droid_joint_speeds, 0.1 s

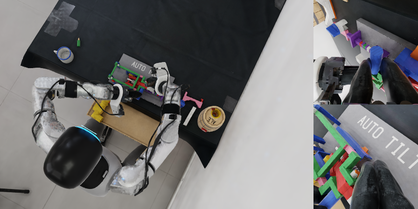R joints -80 -27 77 53 76 38 37, 369 3 56, 16 68 -71, 71 -58 -39, 0. L joints -52 54 -69 -13 50 -1 -22, 287 12 68, 45 -61 -65, -3 72 -70, 13. Camera 101 -177 1220, 16 9 -98, 49 -87 0

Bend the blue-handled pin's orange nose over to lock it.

[-0.12, -0.35, -0.10, -0.48, 0.08, 0.27, -0.10, 1.00, 0.00, 0.00, 0.00, 0.00, 0.00, 0.00, 0.00, 1.00]
